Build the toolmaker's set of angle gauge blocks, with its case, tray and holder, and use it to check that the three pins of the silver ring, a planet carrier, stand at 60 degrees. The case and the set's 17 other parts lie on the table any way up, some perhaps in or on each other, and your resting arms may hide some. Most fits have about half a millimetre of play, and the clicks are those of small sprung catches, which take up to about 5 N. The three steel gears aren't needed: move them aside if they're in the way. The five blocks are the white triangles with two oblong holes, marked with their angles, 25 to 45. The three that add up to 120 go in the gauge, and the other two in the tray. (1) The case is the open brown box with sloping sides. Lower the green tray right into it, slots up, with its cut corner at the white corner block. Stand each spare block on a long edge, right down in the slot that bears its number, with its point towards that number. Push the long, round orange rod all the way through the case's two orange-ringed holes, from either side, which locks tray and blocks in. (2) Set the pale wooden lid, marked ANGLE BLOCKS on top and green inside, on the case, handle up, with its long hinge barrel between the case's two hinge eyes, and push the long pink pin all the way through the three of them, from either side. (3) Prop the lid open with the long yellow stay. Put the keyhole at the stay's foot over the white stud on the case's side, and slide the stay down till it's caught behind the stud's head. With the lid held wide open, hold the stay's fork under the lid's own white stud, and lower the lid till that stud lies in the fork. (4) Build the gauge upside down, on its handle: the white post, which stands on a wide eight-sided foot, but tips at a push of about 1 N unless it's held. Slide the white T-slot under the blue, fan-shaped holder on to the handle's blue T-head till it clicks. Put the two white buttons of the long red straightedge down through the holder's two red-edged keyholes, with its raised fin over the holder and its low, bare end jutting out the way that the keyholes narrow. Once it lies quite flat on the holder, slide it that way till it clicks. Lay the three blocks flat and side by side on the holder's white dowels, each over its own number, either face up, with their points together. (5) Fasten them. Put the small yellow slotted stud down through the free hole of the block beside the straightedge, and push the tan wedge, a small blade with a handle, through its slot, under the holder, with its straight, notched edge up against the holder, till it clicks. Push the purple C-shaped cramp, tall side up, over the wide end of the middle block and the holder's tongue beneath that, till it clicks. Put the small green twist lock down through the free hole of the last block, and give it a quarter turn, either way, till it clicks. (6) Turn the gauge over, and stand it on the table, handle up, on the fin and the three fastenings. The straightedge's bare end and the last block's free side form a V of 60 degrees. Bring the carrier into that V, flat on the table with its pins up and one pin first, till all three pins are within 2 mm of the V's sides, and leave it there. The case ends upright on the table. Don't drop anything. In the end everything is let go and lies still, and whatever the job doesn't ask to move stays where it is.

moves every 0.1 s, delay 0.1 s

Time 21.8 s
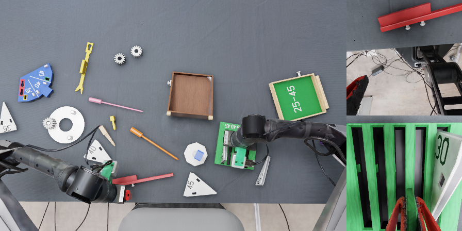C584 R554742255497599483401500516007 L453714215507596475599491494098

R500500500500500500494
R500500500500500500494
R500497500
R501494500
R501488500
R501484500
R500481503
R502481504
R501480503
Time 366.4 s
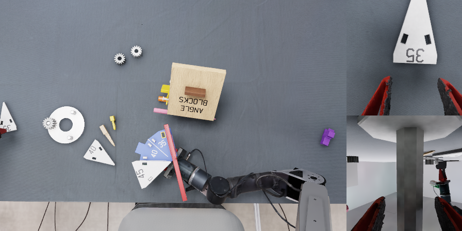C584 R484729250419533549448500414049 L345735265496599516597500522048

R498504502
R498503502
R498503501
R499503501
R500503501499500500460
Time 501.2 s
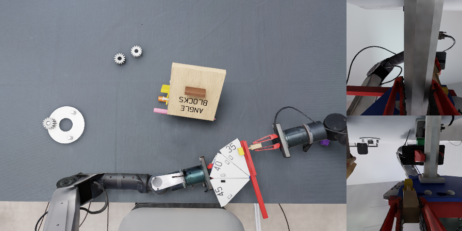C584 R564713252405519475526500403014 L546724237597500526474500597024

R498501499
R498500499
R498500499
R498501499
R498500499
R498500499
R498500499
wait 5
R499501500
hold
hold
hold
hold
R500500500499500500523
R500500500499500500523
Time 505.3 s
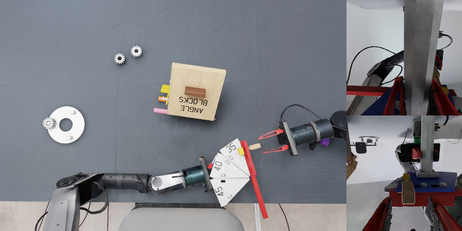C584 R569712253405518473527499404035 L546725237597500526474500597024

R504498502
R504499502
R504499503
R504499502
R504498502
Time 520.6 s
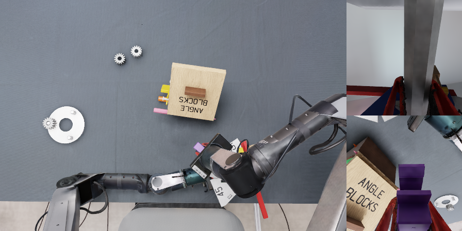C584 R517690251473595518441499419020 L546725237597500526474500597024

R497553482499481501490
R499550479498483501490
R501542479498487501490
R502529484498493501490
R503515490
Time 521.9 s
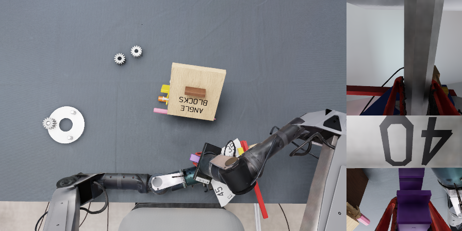C584 R517710243467594511467499406020 L546725237597500526474500597024

R503500500
R502500500
R502500500
R503500500
R503500500
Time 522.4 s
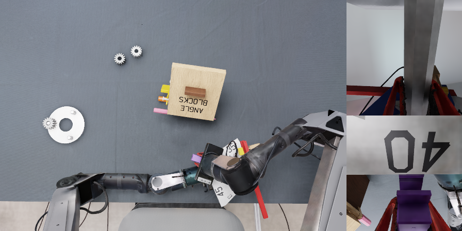C584 R518710243467594511466500406020 L546725237597500526474500597024

R503500500
R503500500
R502500499
hold
hold
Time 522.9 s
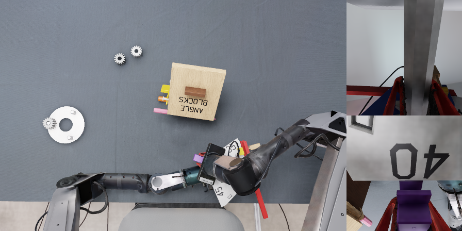C584 R519710243467594512466500406020 L546725237597500526474500597024

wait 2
R501500500500501500490
R502500500
R502501499500501499490
R502501499
R502500498
R503500498
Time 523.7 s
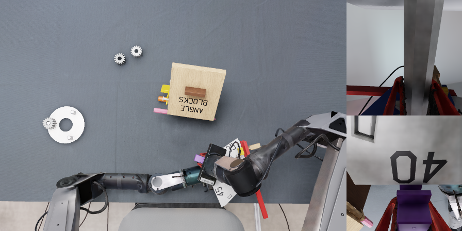C584 R520710243468594512466500406020 L546725237597500526474500597024

R504500499
R504500499
R504500499
R503500499
R504500499
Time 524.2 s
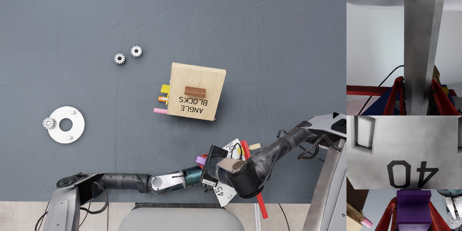C584 R521710242468594512466500406020 L546725237597500526474500597024

R505501498
R505501498
R506501498
R505500498
R505500498
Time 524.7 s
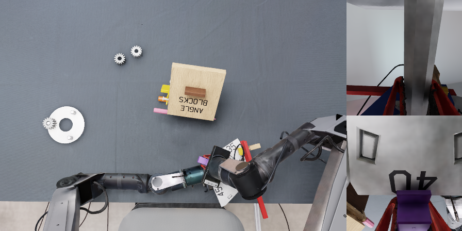C584 R523710242468594513465501406020 L546725237597500526474500597024

R504500498
R504500498
R504500498
R504500498
R504500498
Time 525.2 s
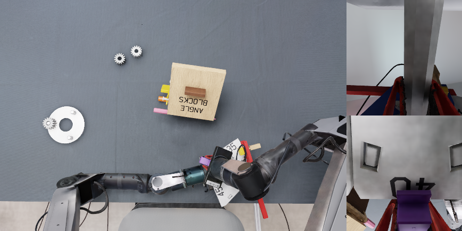C584 R524710241467594513465501406020 L546724237597500526474500597024

R504500498
R504500498
R504501498
R505500498
R504500498
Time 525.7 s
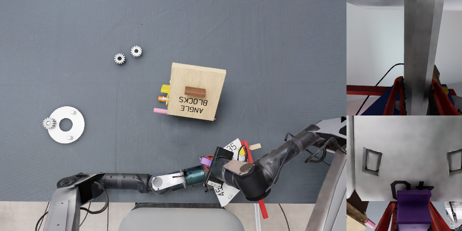C584 R525710241467594513465501406020 L546724237597500526474500597024

R504501498
R505501498
R505501497
R506501497
R505500498
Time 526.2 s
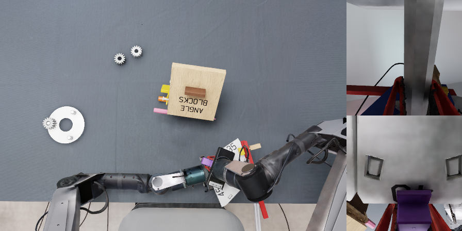C584 R526710241467593513465501406020 L546724237597500526474500597024

R504500498
R502500499
R502501499
R501501499
R502500499
R502500499
R502500499
R503500498
R502500499
R502500499
R502501499
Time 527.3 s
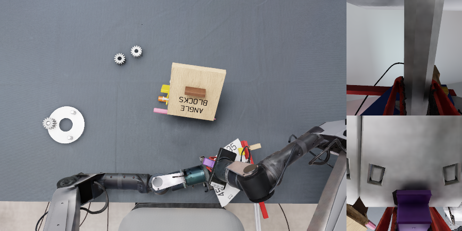C584 R527710240467594512465500406020 L546724237597500526474500597024

R502501499
R502500499
hold
hold
hold
hold
R502501499
R503501499
R502500500
R502500500
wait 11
R500501501
R499501501
R498500502
R498500502
R498501502
R498501501
R498501501
R498501501
R498500502
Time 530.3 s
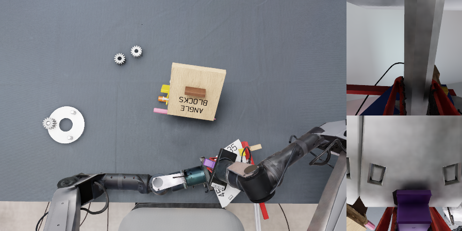C584 R527710240468594512466500406020 L546724237597500526474500597024

R498500501
hold
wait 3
R499500501501499501523
R499500501501500501523
R499500501500500501519
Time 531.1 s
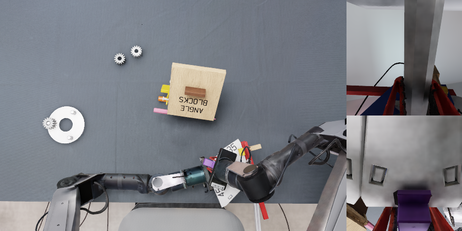C584 R528710240469594513465501406038 L545724237597500526474500597024

R497499500 L502500499
R498499500 L502500499
R498499500 L502500499
L502500499
R501495499 L502500499
R502491498 L502500499
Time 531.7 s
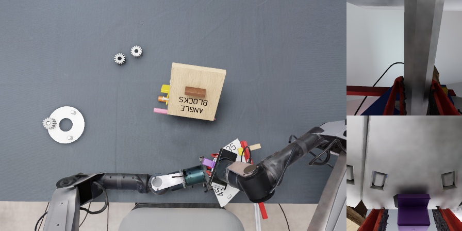C584 R527710240468594512466500406042 L545725237597500526474500597024

R503489498 L502500499
R503489499
R505487500
R506485499
R506484500
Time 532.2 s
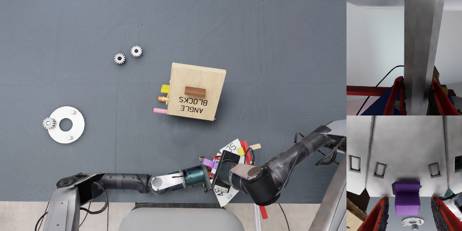C584 R529705238468594511466500406042 L546724237597500526474500597024

R504486501
R502485501
R501484501
R500483501
R500486502
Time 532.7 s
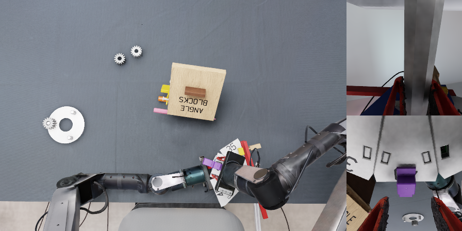C584 R530698238468594511466500406042 L546724237597500526474500597024

R500492501
R500497500
hold
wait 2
R506496501499503502500
R519489506498512506500
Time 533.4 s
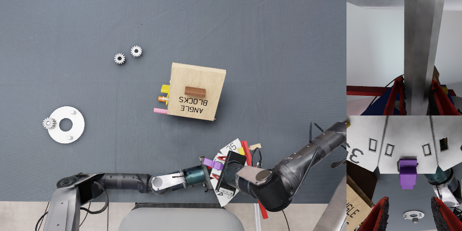C584 R530696238467594512466500406042 L546725237597500526474500597024

R531483510499520510500
R530484511500519508500
R519491508500511504500
R507496505501504501500
R502499501
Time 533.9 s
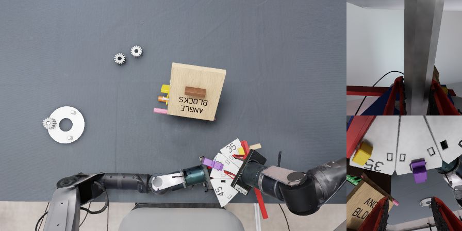C584 R539691241460590518447493415042 L546725237597500526474500597024

hold
hold
R500501505499503502500
R500504519498512505500
R504510539496523509500
